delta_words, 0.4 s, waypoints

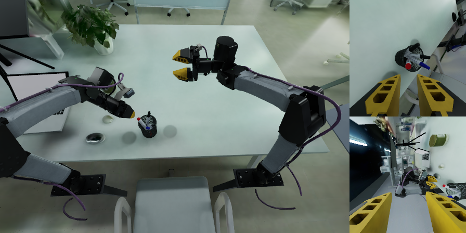R 14 396 460, -100 6 4, 6 100 -4, 59. L -183 573 343, 62 78 1, 67 -52 -52, 26. Camera 728, 2 86 50, 100 -3 0

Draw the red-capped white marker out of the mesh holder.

R right 0 open 1 L right 15 down 19 away 4 tipaway 0 open 1
